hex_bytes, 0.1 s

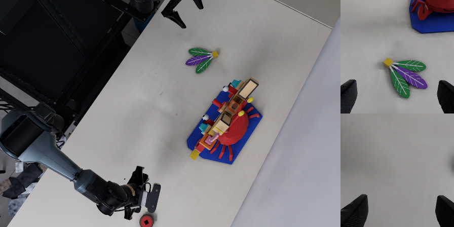R -94 872 -79, 25 97 1, -23 7 -97, 71. L 73 761 517, 59 65 -47, -64 3 -76, 91. Camera 964, 0 98 21, 100 0 0

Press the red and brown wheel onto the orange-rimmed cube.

82D8A67FE7E37DD8134838038037FC7FD809805129
